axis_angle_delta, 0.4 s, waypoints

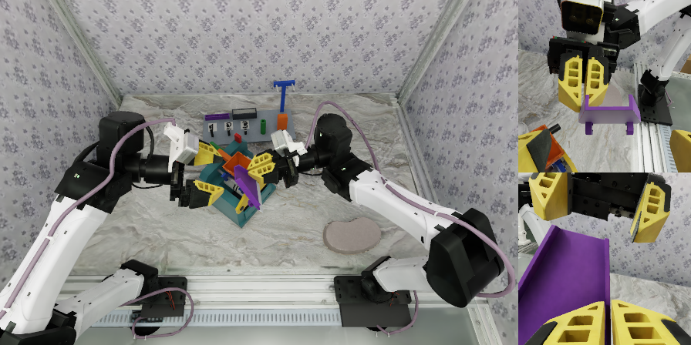R 205 14 318, -23 97 -3, 97 23 8, 3. L 173 85 361, 7 -96 -28, -98 -12 16, 78. Camera -112 -3 855, 50 1 -86, 0 -100 -1

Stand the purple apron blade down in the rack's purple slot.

right position: 0.1 0.0 0.1; rotation: 0.37 -0.88 -0.29 0.2; gripper: 0.0
left position: 0.1 -2.3 -0.3; rotation: -0.92 -0.35 -0.19 0.7; gripper: 7.8
